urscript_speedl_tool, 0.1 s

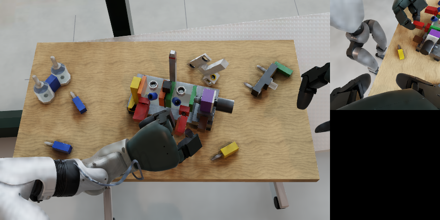R 225 555 275, -59 74 -33, -35 13 93, 41, tips -28 53 125, -26 100 122, -53 37 50. L 7 659 290, 39 69 61, 92 -34 -20, 31, tips 19 60 120, 21 99 117, 49 35 46. Camera 803, -3 89 46, 100 3 0

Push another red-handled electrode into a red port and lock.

speedl(in_tool([0.000, 0.000, 0.000, 0.00, 0.00, 0.00]), a=5) # right
rq_move(135) # right
set_thumb([0.000, 0.000, 0.000]) # right
set_index([0.000, 0.000, 0.000]) # right
set_middle([0.000, 0.000, 0.000]) # right
speedl(in_tool([-0.002, 0.004, -0.001, -0.02, -0.01, -0.01]), a=5) # left
rq_move(153) # left
set_thumb([0.000, 0.000, 0.000]) # left
set_index([0.000, 0.000, 0.000]) # left
set_middle([0.000, 0.000, 0.000]) # left
